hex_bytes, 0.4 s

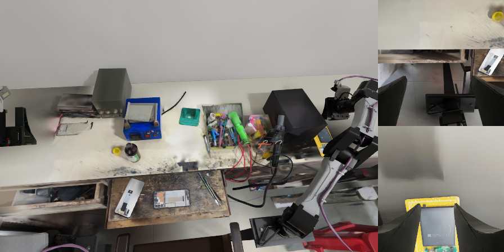R 703 753 532, 1 88 48, 100 0 -1, 44. L -485 510 255, -4 88 48, 100 0 9, 87. Camera 814, 3 85 53, 100 -3 0

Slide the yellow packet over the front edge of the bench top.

7EF8008617FE7C77F48D6800800800800800800000
